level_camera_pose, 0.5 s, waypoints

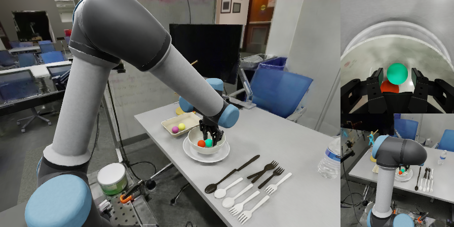R 163 527 655, 0 100 1, 54 1 -84, 50. Camera 575, -3 49 87, 100 5 0
R541632414500600501554501416050

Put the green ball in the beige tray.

R541633414500600500554500416035
